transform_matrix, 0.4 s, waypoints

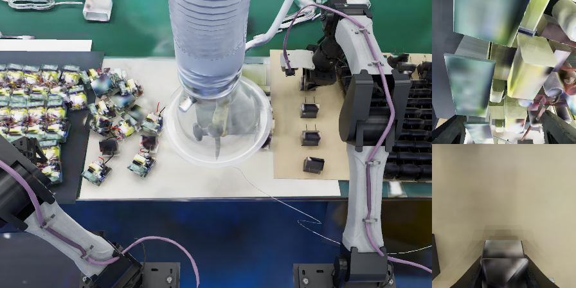R 494 -191 24, -1 20 -98, 100 -1 -1, 27. L 236 449 32, 7 -31 -95, 96 27 -1, 60. Camera -86 44 909, 41 0 -91, 1 -100 0
right matrix: 0.009 1.000 -0.005 0.494 0.980 -0.008 0.197 -0.191 0.197 -0.007 -0.980 0.024; gripper: 0.027
left matrix: -0.262 0.962 0.074 0.236 0.911 0.272 -0.309 0.449 -0.317 -0.013 -0.948 0.032; gripper: 0.060

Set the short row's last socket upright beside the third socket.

right matrix: 0.008 1.000 -0.007 0.493 0.979 -0.007 0.203 -0.190 0.203 -0.009 -0.979 0.023; gripper: 0.020
left matrix: -0.254 0.965 0.070 0.234 0.913 0.263 -0.311 0.449 -0.319 -0.015 -0.948 0.030; gripper: 0.059
